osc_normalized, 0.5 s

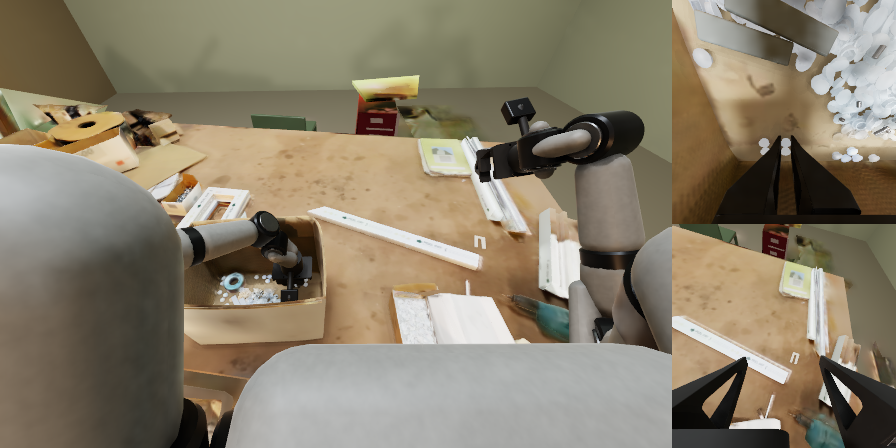R 553 -309 345, 75 -13 -65, 2 -98 21, 89. L 447 171 14, 3 1 -100, -4 100 0, 11. Base. Camera 62 58 659, 70 0 -72, 0 -100 0

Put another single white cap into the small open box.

[0.000, 0.000, 0.000, 0.000, 0.000, 0.000, -0.98, -0.023, -0.020, 0.052, -0.024, 0.003, 0.000, 0.88, 0.000, 0.000, 0.000]
